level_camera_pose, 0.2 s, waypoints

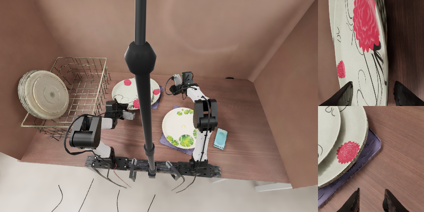R 114 840 689, -45 71 55, 85 15 51, 21. L -204 892 562, 31 55 78, -16 84 -53, 43. Camera 964, 2 84 54, 100 -2 0
R528710422455571555585515551021 L449723391531555578484584447043

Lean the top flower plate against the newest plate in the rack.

R528710422455571555585515551020 L451726396531555577483583447042
